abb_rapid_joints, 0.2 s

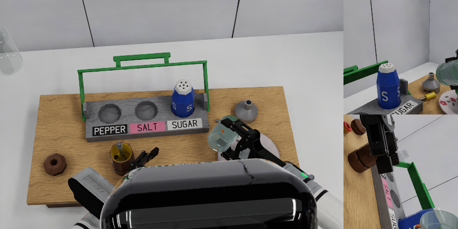R joints -11 97 -133 -85 6 -25 -48, 354 -101 211, 77 60 -20, 41 -23 88, 46. L joints 7 -100 146 97 122 -11 -138, 305 24 197, 70 -65 -31, -68 -73 0, 60. Camera -26 35 971, 50 -4 -87, -7 -100 0
T_ROB_R: MoveAbsJ [-11.4,97.4,-133.0,-85.4,6.3,-24.6,-48.0], vmax, fine, tool0;
T_ROB_R: g_MoveTo 46.1;
T_ROB_L: MoveAbsJ [7.1,-99.6,146.4,97.3,122.0,-10.8,-138.1], vmax, fine, tool0;
T_ROB_L: g_MoveTo 60.1;

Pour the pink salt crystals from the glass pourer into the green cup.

T_ROB_R: MoveAbsJ [-4.5,95.3,-139.3,-84.4,17.3,-21.9,-29.3], vmax, fine, tool0;
T_ROB_R: g_MoveTo 1.0;
T_ROB_L: g_MoveTo 60.8;
